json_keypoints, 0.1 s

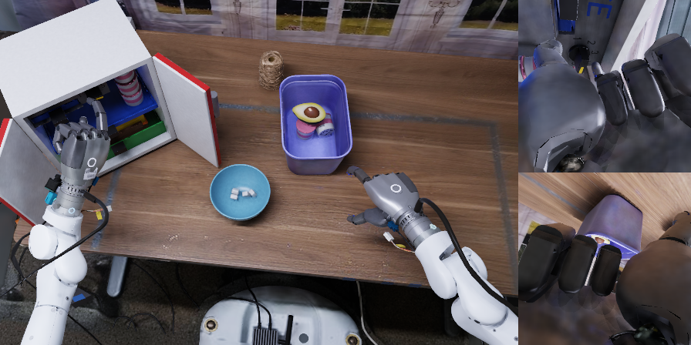R 459 -116 163, 29 25 -92, -95 -5 -31, 92, tips -71 -111 235, -70 -219 234, -22 -139 132, -6 -145 127, 10 -152 120. L 544 496 282, 85 52 -1, 29 -45 85, 48, tips -57 140 223, -56 198 224, -24 151 121, -4 154 117, 18 153 117. Camera 25 59 1118, 44 5 -90, 11 -99 0
{"right": {"points": [424.4, -146.3, 273.4, 511.8, -112.9, 179.7, 405.7, -118.6, 145.3], "thumb": [-70.8, -111.3, 235.2], "index": [-69.9, -218.9, 234.1], "middle": [-22.0, -139.4, 132.0], "ring": [-6.1, -144.9, 126.7], "little": [10.4, -152.5, 120.1]}, "left": {"points": [441.7, 433.3, 283.7, 553.9, 480.6, 310.8, 534.5, 511.0, 253.7], "thumb": [-57.0, 140.1, 223.2], "index": [-56.4, 198.2, 223.6], "middle": [-24.2, 150.7, 120.9], "ring": [-4.3, 154.2, 117.2], "little": [17.7, 153.2, 116.9]}}

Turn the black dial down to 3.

{"right": {"points": [424.5, -146.4, 273.5, 512.8, -112.9, 180.2, 404.9, -118.7, 145.2], "thumb": [-70.6, -111.7, 235.4], "ring": [-6.1, -144.8, 126.9]}, "left": {"points": [452.9, 440.6, 284.4, 565.1, 487.5, 313.0, 545.3, 519.0, 253.8], "index": [-56.4, 198.1, 223.6], "middle": [-24.2, 150.8, 120.9], "ring": [-4.3, 154.1, 117.2]}}
